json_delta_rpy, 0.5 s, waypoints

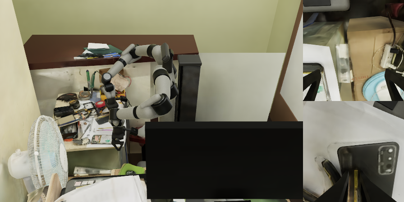R 385 -107 17, 0 -2 -100, -42 91 -1, 15. L 310 251 63, 0 1 -100, 3 100 1, 89. Base. Camera 151 1549 1245, -2 -83 -56, -100 2 0

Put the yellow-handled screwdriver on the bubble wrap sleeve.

{"right": {"position": {"x": 1.9, "y": 2.8, "z": -3.6}, "rotation": {"roll": 0.2, "pitch": -0.2, "yaw": -0.1}, "grip": 0.00}, "left": {"position": {"x": -0.1, "y": 0.1, "z": -0.1}, "rotation": {"roll": 0.1, "pitch": 0.1, "yaw": 0.0}}}
